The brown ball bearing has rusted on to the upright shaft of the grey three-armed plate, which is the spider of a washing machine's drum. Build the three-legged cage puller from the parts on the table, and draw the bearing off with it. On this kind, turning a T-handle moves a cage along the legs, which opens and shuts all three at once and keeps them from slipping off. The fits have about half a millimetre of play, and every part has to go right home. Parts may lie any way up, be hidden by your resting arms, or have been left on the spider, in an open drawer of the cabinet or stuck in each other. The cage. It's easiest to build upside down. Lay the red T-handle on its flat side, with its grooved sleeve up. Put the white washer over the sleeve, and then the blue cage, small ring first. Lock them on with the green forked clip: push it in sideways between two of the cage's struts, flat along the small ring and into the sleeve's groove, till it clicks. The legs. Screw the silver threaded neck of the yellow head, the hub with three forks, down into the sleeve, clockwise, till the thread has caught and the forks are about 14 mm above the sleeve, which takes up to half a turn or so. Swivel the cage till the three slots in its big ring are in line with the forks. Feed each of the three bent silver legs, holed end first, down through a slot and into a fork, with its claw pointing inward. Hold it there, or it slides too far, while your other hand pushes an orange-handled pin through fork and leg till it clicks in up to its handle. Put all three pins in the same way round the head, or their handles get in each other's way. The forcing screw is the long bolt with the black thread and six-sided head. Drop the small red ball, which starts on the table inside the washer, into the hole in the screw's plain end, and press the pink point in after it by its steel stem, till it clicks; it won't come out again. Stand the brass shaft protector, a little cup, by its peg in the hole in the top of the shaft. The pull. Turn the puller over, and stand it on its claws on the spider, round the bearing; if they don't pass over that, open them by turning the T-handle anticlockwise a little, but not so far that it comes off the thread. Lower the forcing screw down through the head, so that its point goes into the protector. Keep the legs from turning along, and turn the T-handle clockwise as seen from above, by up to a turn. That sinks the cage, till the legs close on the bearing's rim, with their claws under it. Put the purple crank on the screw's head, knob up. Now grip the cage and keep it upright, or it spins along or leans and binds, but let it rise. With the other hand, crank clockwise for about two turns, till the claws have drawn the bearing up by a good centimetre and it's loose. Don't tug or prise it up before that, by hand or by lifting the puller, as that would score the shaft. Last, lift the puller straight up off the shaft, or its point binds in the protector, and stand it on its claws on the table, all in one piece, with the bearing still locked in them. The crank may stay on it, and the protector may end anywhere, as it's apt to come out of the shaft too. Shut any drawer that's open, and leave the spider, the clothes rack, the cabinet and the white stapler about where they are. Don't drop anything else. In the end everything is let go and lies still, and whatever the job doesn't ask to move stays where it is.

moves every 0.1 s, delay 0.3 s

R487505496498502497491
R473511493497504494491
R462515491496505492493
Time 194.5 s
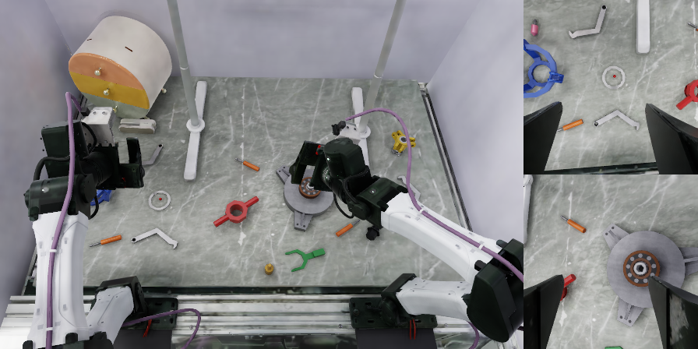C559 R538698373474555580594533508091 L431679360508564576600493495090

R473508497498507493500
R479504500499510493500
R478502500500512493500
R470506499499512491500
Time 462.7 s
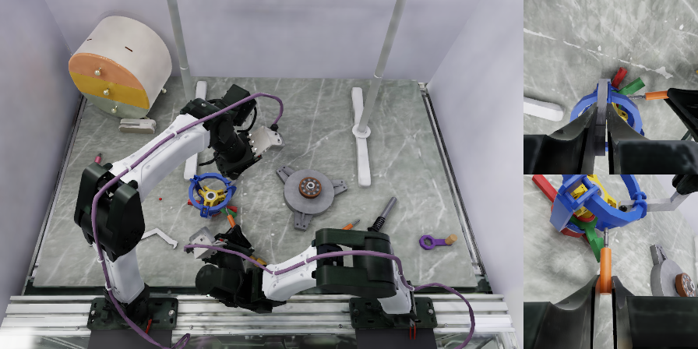C559 R491723344477520595568434530012 L494703371538592511530499405009

L498502498
L498502498
L498502499
L499502499
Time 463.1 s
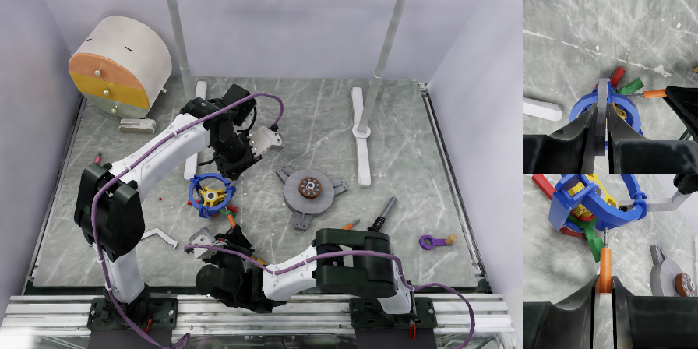C559 R491723344477520595568434530012 L494703370538592510529499404009

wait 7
L498502500
L498503499
L497504499
L496505499
L496506499
L496505499
L496504499
L496504499
L496503498
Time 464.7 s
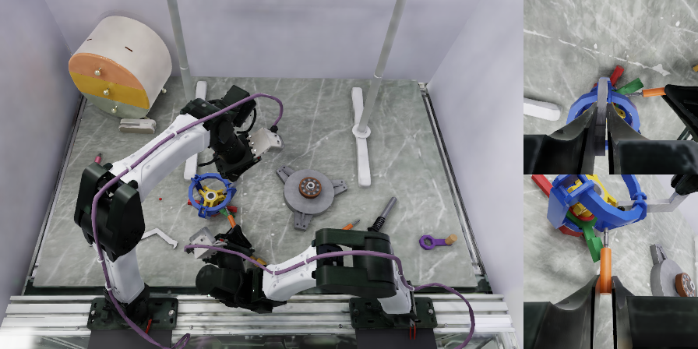C559 R491723344477520595568433530012 L494703369537592509529498404009

L496503498
L496503498
L495503498
L496503498
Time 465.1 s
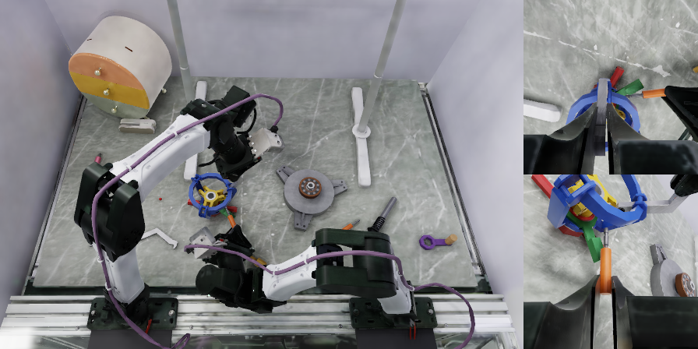C559 R491723344477520595568433530012 L494704370538592509529498404009

L496503498
L497503498
L497503499
L498502499
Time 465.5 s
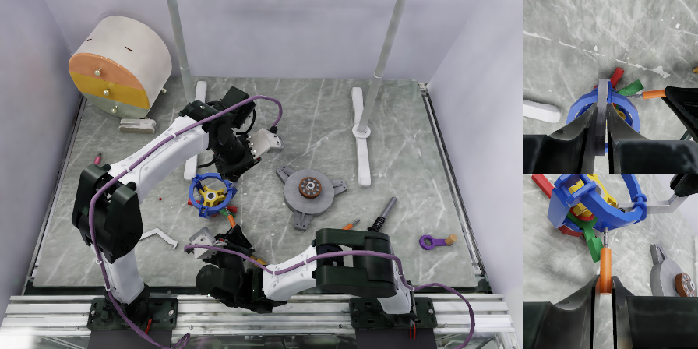C559 R491723344477520595568433530012 L494704369539592510529499404009

L499500499
L500499499
L501498500
L500498500
L499498501499498501491
L499499503499497501491
L500499503500496501491
L499499503500496501491
L499500503500496501491
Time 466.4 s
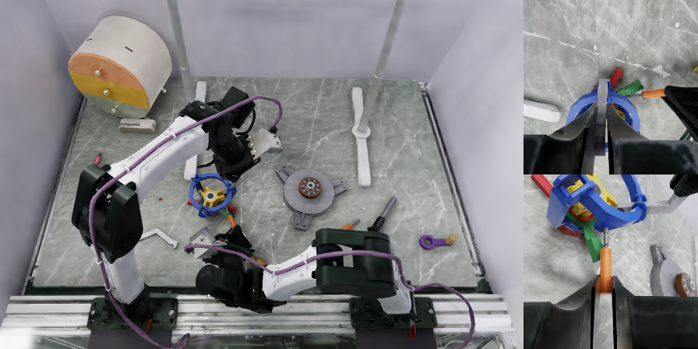C559 R491723344477520595568433530012 L494704369539592510529498404009

L498501502500496501491
L497502502500496501491
L497502502500496501491
L496503502500496501491
L496503502499496501491
L496503502499496501491
L496503502499496501491
L496503502499496501491
L496503502499496501491
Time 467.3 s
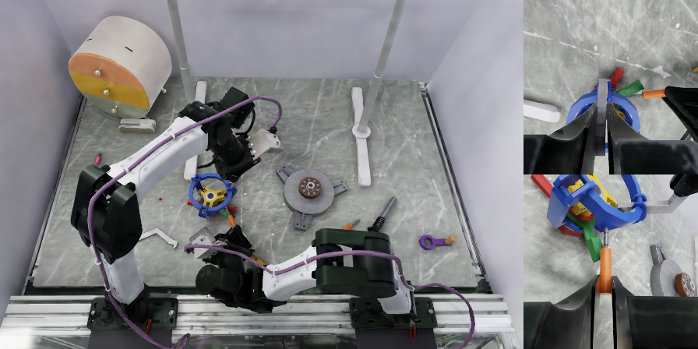C559 R491723344477520595568433530012 L494704369539592511529499404009

L496503502499496501491
L496503502499496501491
L496503502499496502491
L498501502499496501491
L499500502499496501491
L500498503499496502491
L501497503499496501491
L501497504499496501491
L501497504499496501491
L501497505499495501491
L502497506500494501491
L502498506500495500491
L502498506500496500491
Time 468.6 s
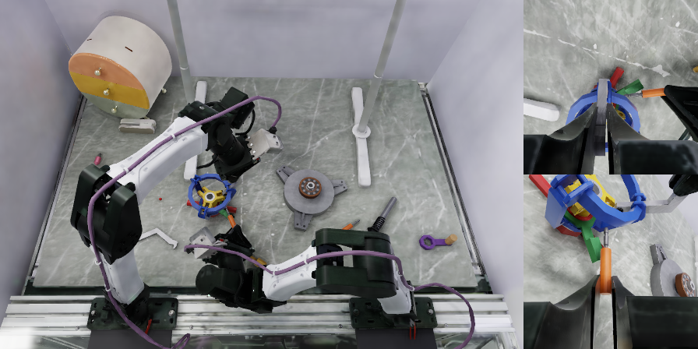C559 R491723344477520595568433530012 L493704369538592510530498405009

L502498506500496500491
L502498506500497500491
L502498505500497500491
L502498505
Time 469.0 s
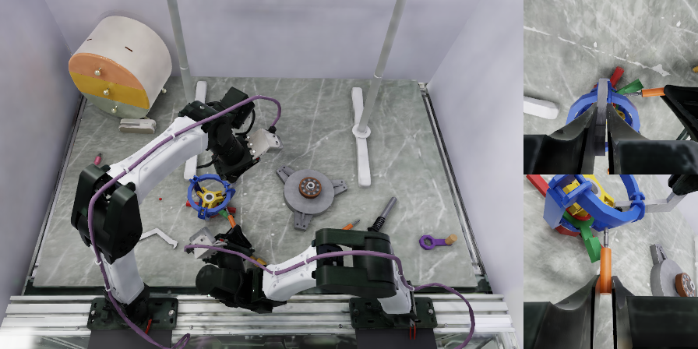C559 R491723344477520595568433530012 L493704369537592511532498405009

L502498505
L502498505
L502498504
L502498504
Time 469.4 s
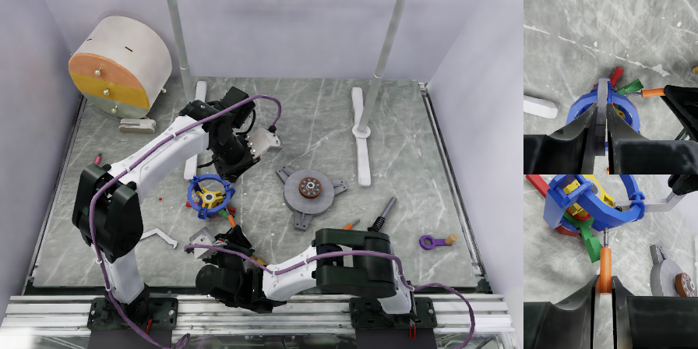C559 R491723344477520595568433530012 L493704369536593510533498406009

L502498503
L502498503
L502498503
L503498503
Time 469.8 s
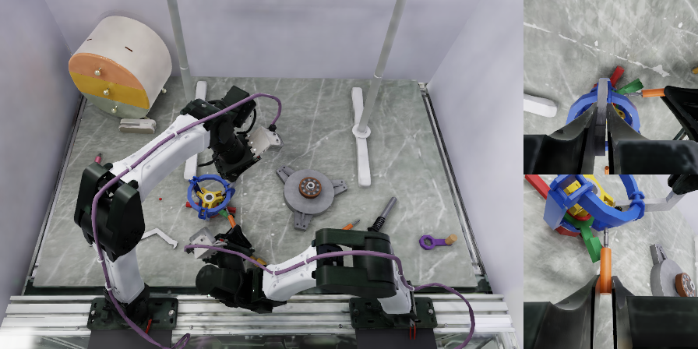C559 R491723344477520595568433530012 L493704369536593510534497406009

L502498503
L503498502
L503498502
L503498502
L502498502
L502498502
L502499502
L502499502
L502499502
L502499502
L502499501
L502499501
L502499501
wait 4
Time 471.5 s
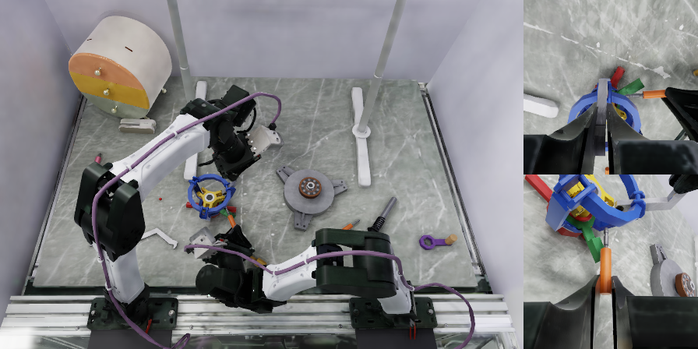C559 R491723344477520595568433530012 L493704370536593511535498406009

hold
hold
L500500499
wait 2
L499500498
L499501498
L499501498
L499501498
L498501497
L498502497
L498502497
L498501496
L497501496
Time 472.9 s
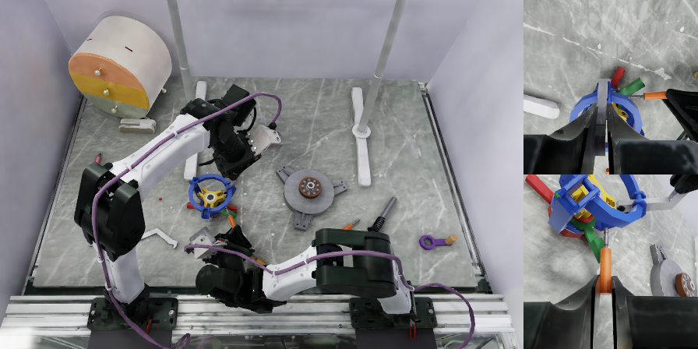C559 R491723344477520595568433530012 L494704371537592512535498406009

L497501497
L498501498
L498501498
L498501498
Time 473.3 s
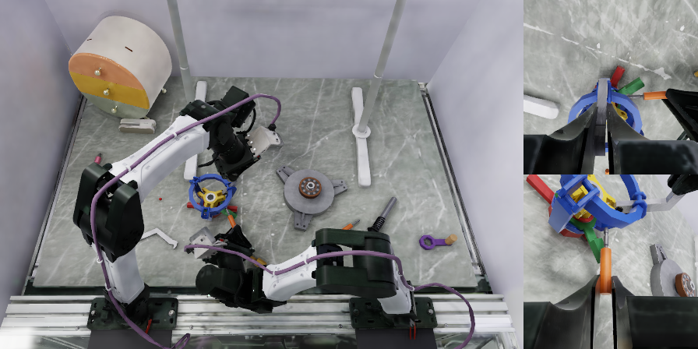C559 R491723344477520595568433530012 L493704370537592512535498406009

L498501498
L498501498
L499501498
L499501498
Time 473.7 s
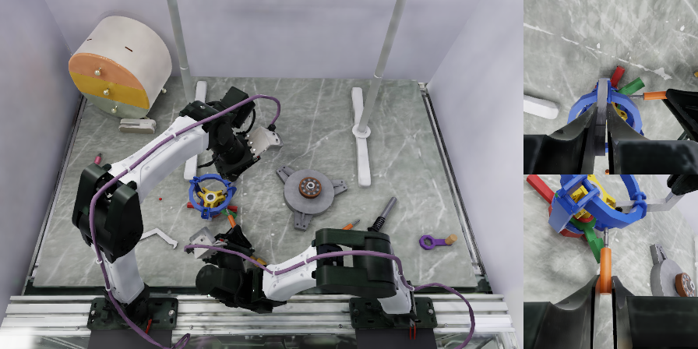C559 R491723344477520595568433530012 L493704370537592512535499406009

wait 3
R498500502500502501490 L498501499
R497500503 L497503498
R495500504501504501490 L496504498
R494500505501505501490 L496504499500500501491
R493501507502506501490 L497502500
R497506508502507499490 L497503500500500502491
R501509508502507498490 L496504500
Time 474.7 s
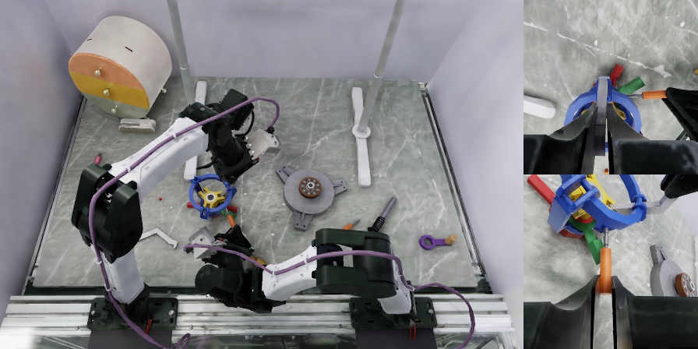C559 R490722344477519595569435530012 L492706369536592511534498406009

R504509507502506497490 L495505500
R505507506502505498490 L495505500
R505505506502505498490 L496505500
R504506506501505498490 L496504500
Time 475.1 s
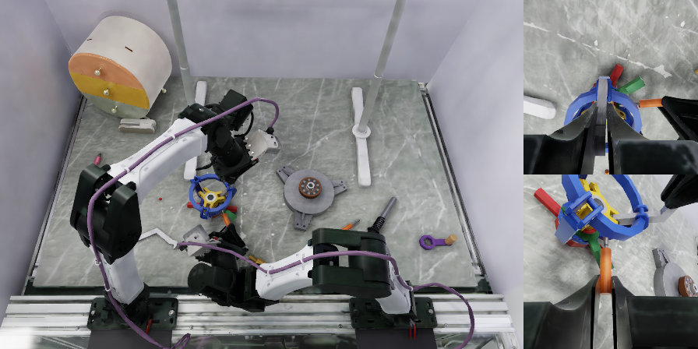C559 R488721345478519596570435529012 L492706369537592511534498406009

R504506506501505498490 L497504500
R504505505501504499490 L497503500
R504504503501503499490 L497503500
R502501501 L497503500
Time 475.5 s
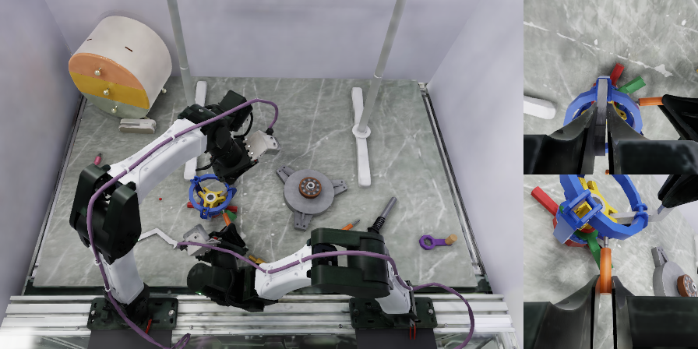C559 R488722345480519596571435528012 L492706369536592511534498406009

L497503500
L497503500
L497503500
L497503500
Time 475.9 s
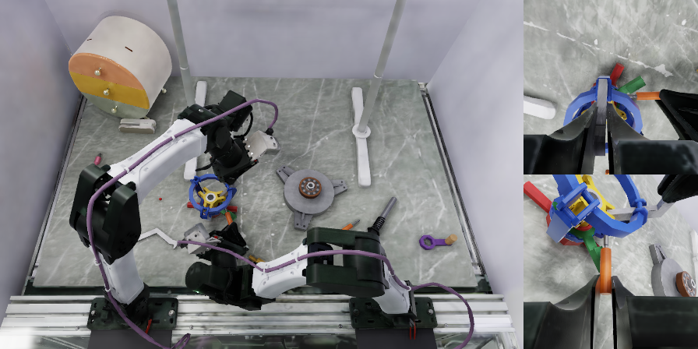C559 R489723346483518597570433525012 L492706369536592511534498406009

L497503500
L497502500
L498502500
L498502500
L498502500
L498502500
L498502500
L499502500
L499502500
L499502500
L499502499
L499502499
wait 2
R500500501 L499502499
R499500501 L498502499
R499500502 L498503499499500502491
R498500503 L497504499
R498500504 L497503499
R498500505 L498503499
R498500504 L498503499
R497500504 L497503499
R496500503 L498503499
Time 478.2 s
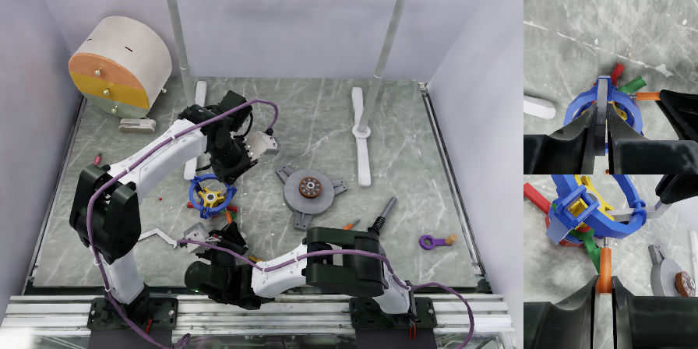C559 R489723347484518597571433524012 L492706369536593511534498406009

R496500502 L498503499
R497500502 L498503499
R497500501 L498503499
R497501501 L498503499
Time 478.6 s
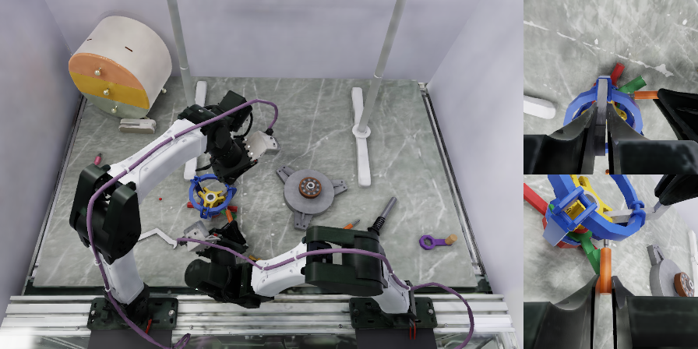C559 R489723348484517597570433523012 L492706369536593511534498406009

R497501501 L498503499
R498501501 L501498499
L502498499
L502498499
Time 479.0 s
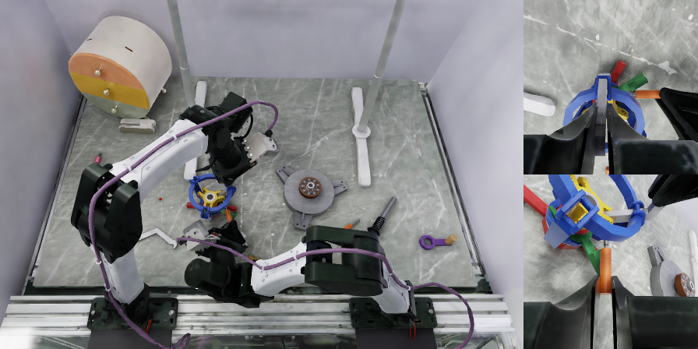C559 R489723348484517597571433524012 L490708369533594511534499406009

L501498499
L501498499
L501498499
L501498499
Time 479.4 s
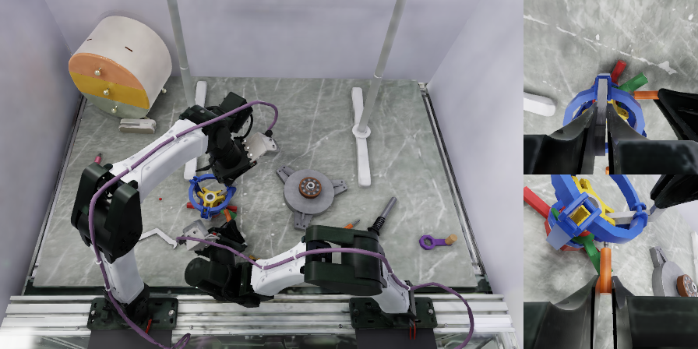C559 R488723348483518597571434524012 L490708369533594511534499406009

L501498499
L501498499
L501498499
L501498499
L501498499
L501498500
hold
L501499500
hold
L501499500
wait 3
R500499500
hold
R500498500
R500498501
R500498502
R499499502
R499499503
R499499503
R498499503
R497499503
R497499503
R497499503 L502498500
R497499503 L502498500
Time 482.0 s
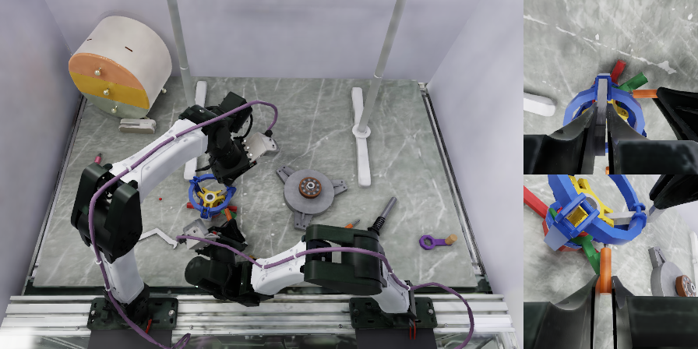C559 R489723349483518597570433524012 L490708369534594511534498406009

R497499503 L503497500
R497499503 L503497501
R498499503 L503496501
R499499502 L503496502
L503497502
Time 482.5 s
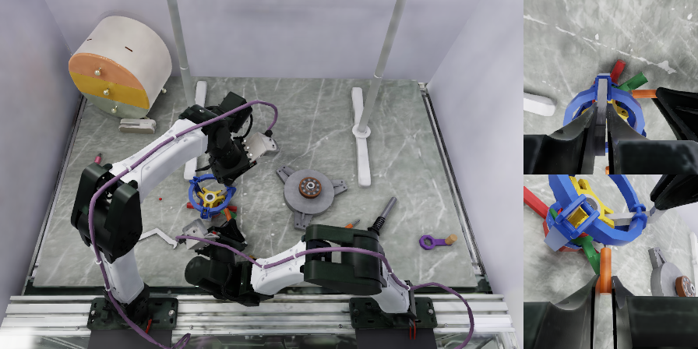C559 R488723349483518597570433525012 L490708369534594510534498406009

L503498502
L503499502
L503499502
L502500503
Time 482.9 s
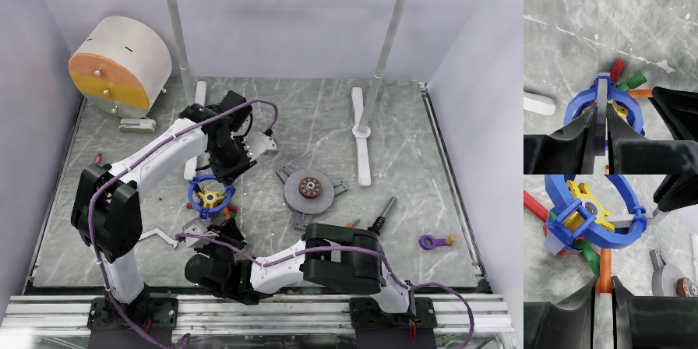C559 R488723350483518597571434525012 L490707369534594510534498406009

L502500503
L502501503
L502501503
L501501503
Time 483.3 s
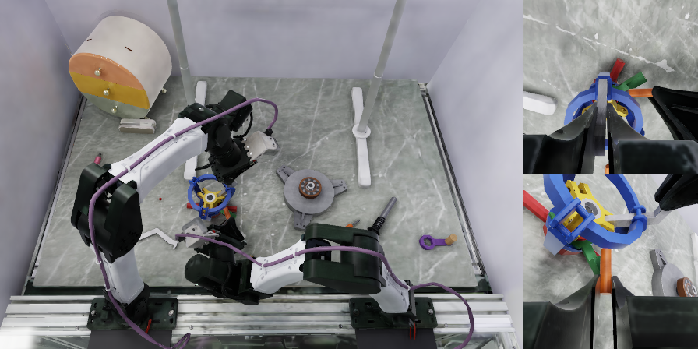C559 R488723350483518597571434525012 L490707369534594510534498406009

L501500502
L501500502
L501500502
L501500502
L501500502
L501500502
L501500502
hold
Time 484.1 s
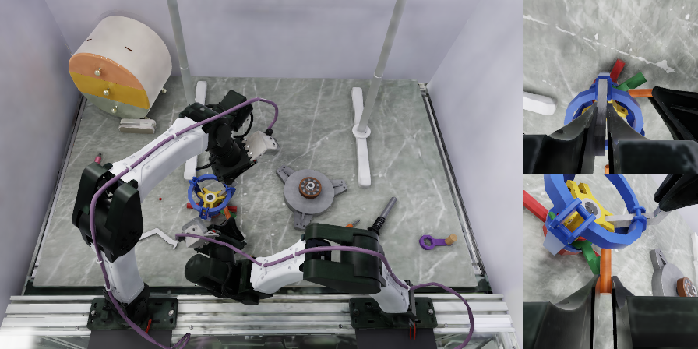C559 R488723350483518597571434525012 L490707369534594510534498406009

hold
L500500501501500499491
R499500500 L500500501502500498491
R499500501 L499500501502500497491
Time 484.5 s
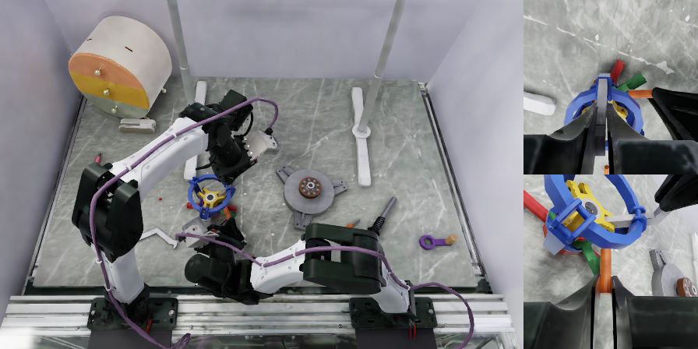C559 R488723350483518597571434525012 L491707369534594510535498406009

L498500500502500497491
R499500502 L499498499502500497491
R498500502 L500497498501501497491
R497500503 L500497498
R497500504 L500496498
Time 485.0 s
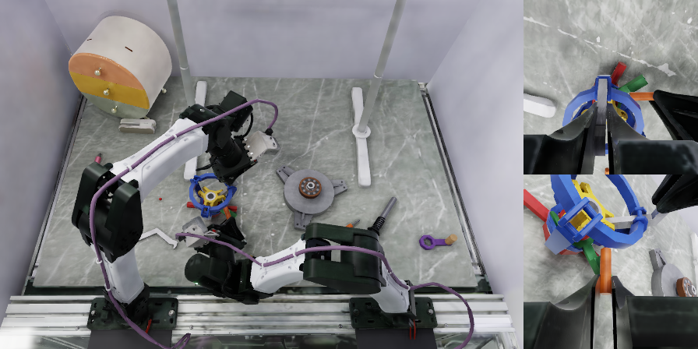C559 R488723350483518597571434524012 L491708370534593511535498406009

R497500504 L500496497
R496500504 L500496497
R496500504 L501497497
R496500505 L501497497
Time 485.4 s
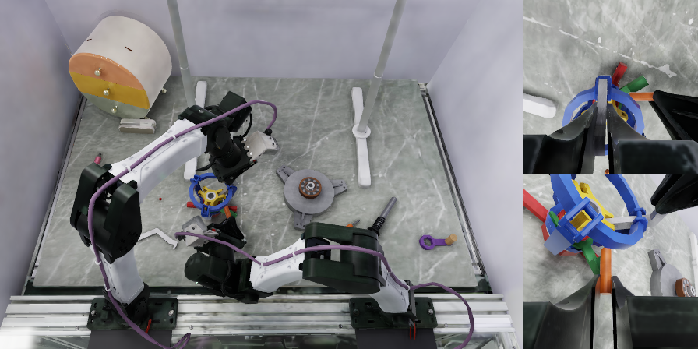C559 R488722350484518597570433524012 L491708370535593512535499407009

R496500505 L502498497
R496500506 L501499497
R496500505 L500500498
R496500504 L500500498
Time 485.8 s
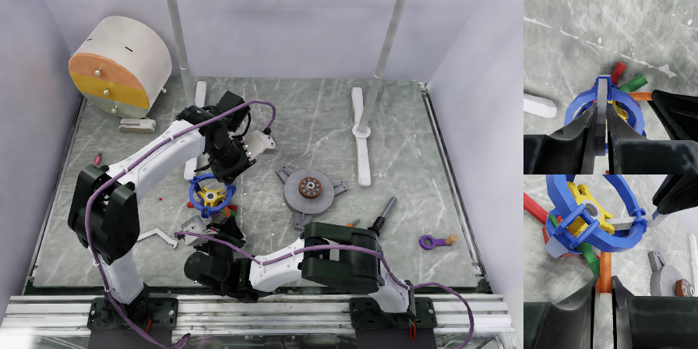C559 R488723351484517597570433524012 L491707370536592513535499406009

R496500503 L500500498
R496500502 L500500498
R497500502
R497500501
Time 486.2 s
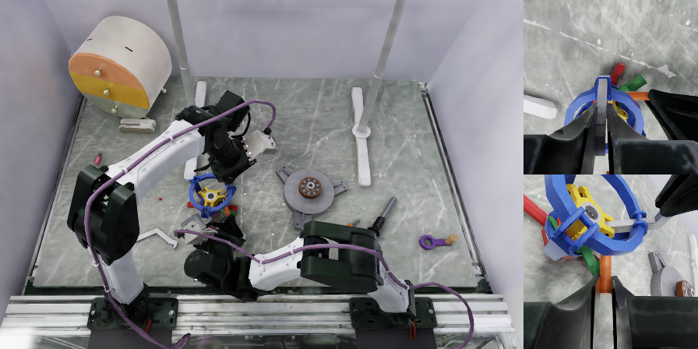C559 R488723352484518597570433524012 L491707370537592512534499406009

R497500501
R497500500
R497500500
R497500500
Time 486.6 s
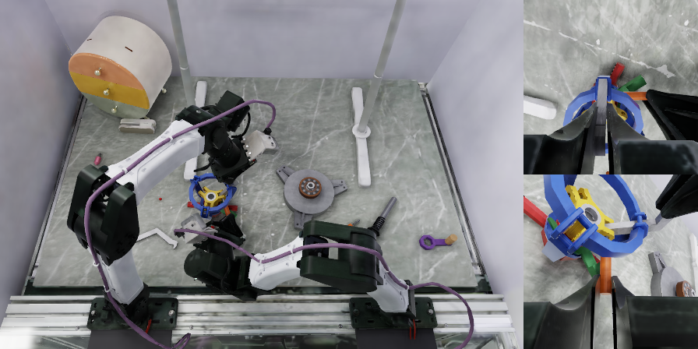C559 R487723352484518597570433524012 L491707369537592512534498406009

R498500500
R498500500
R498500500
R498500500
hold
R498499503 L499501496498500501491
R497499507 L500501494497500500491
R496499511 L500502491496500500491
R496499512500500501490 L502503489495500499491
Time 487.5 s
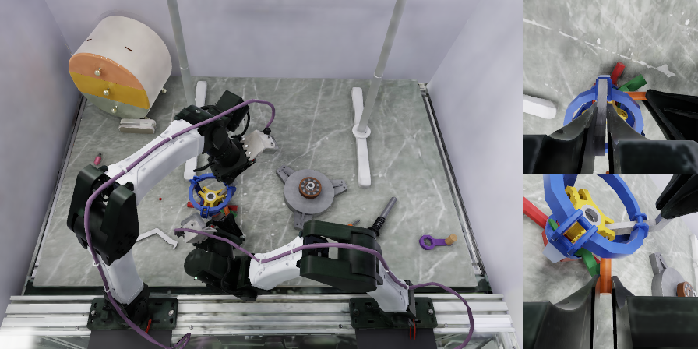C559 R487723352484518597571433524012 L491707369537592512535498406009

R498498510 L503504481491500499491
R499497507500501501490 L504504474488500498491
R500497506 L504504472487500498491
R500497506 L505504474488500498491
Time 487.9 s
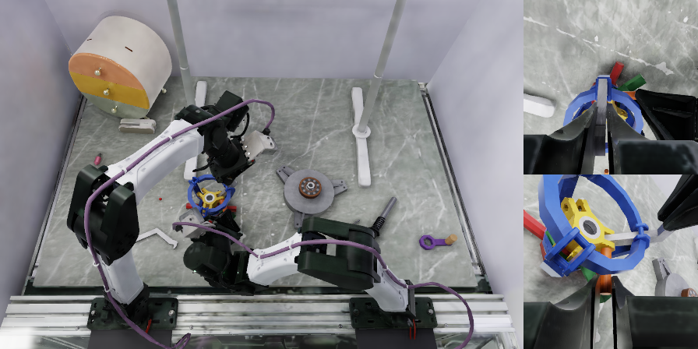C559 R485723355483518597571435525012 L490707369537592511535497406009

R501497506 L505504474488500498492
R501497506 L505504474488500498492
R501497506 L505504474488500498492
R501498504 L504503480491500498492
R501498503 L504502485493500498492
R502499503501501501490 L503502489495500499492
R502499502 L503501492496500499492
R502500502501501500490 L503501495498500499492
R502500501 L502500498499500499492
R502500500 L502500501501500499492
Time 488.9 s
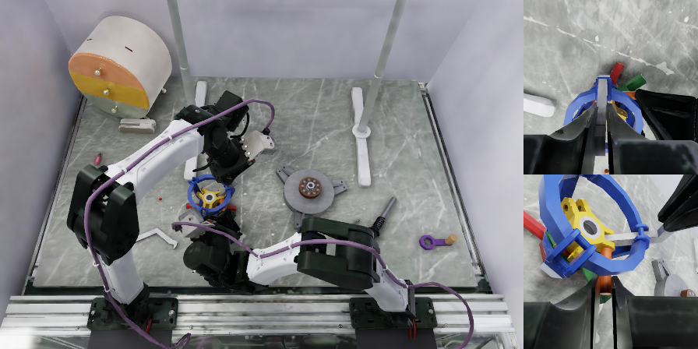C559 R485722355483518597571434525012 L490707369537592511535498406009

R502501499500501500490 L501500503502500500492
R502501499 L501500503
R502501500 L501500502
R502501500 L501500502
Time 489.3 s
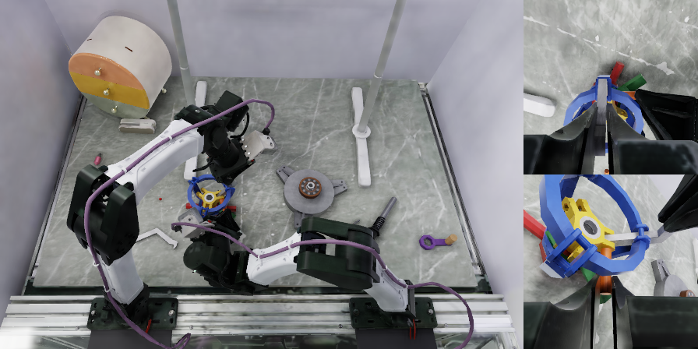C559 R485723355482518597570434525012 L490707369536592511535498406009

R502501500 L501500502
R502501500 L501500502
R502501500 L501500502
R502501500 L501500502
R502501500 L501500502
R502501500 L501500502
R502501500 L501500502
L501500502
R502500500 L501500502
R502500500 L501500502
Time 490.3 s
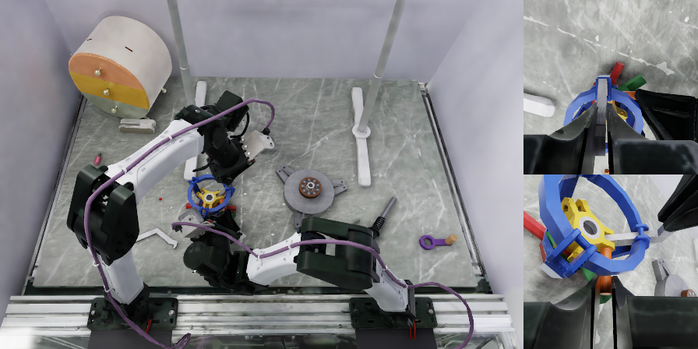C559 R485723355483518597571434525012 L490707369536592511535498406009

L501500502
R502501500 L501500502
L500500502
L500500502
L500500502
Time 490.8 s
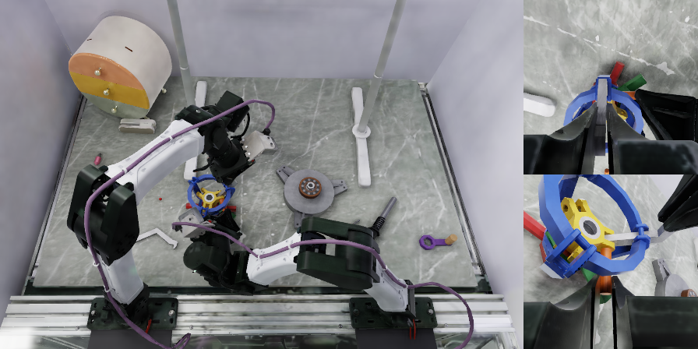C559 R485723355483518597571434525012 L490707369536593512535498406009

L500500502
L500500502
L500500502
L500500502
L500500502
L500500502
hold
hold
R501500499
R500500499
R500500499500500500517
R500500499500500500517
R500500499500500501515
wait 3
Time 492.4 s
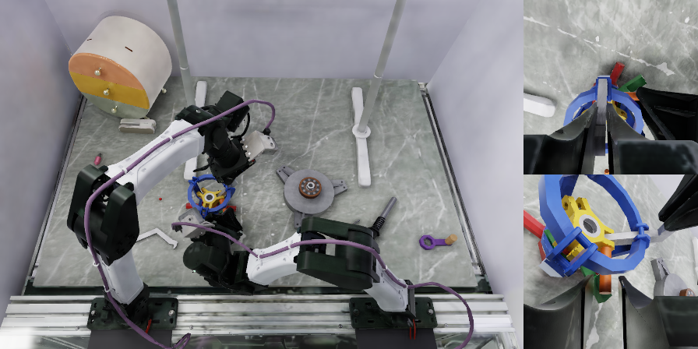C559 R486723355483518597570433525027 L490707369536592512535498406009

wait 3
R500498492
R502497485
R504495474 L500499504500493500492
R506493466 L500498507500486500492
